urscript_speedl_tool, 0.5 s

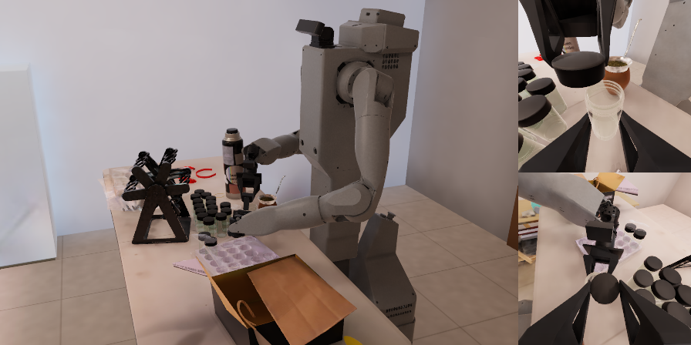R -45 754 1800, -6 53 -84, -100 -2 6, 44. L -30 831 1772, 23 25 94, 97 1 -24, 38. Camera 914, 0 34 94, 100 0 0

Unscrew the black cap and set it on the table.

speedl(in_tool([-0.087, 0.072, -0.077, -0.56, 0.00, 0.35]), a=5) # right
rq_move(165) # right
speedl(in_tool([0.002, -0.017, 0.022, 0.37, -0.02, -0.09]), a=5) # left
rq_move(182) # left
